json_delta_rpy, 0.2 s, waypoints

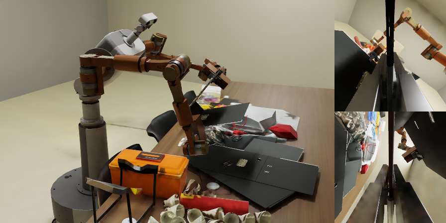R 721 -187 265, 3 100 0, -28 1 96, 2. L 712 41 425, -4 -100 0, -81 3 58, 2. Base. Camera 1023 -1719 902, -28 90 -34, 95 30 0

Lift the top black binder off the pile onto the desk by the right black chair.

{"right": {"position": {"x": -1.0, "y": 0.5, "z": 2.6}, "rotation": {"roll": 0.1, "pitch": -0.1, "yaw": -0.1}, "grip": 0.00}, "left": {"position": {"x": 10.0, "y": 0.0, "z": -2.5}, "rotation": {"roll": 0.2, "pitch": 4.0, "yaw": 0.0}, "grip": 0.00}}
